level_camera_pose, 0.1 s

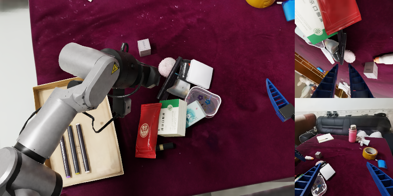R 327 755 249, -47 24 85, 88 3 47, 102. L 16 910 297, 48 85 19, -83 39 39, 23. Camera 1010, 0 97 25, 100 0 0
R582689312453524585588503547102 L504727324548585519417539539023

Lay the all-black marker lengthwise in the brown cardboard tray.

L507728325542589519418529550022
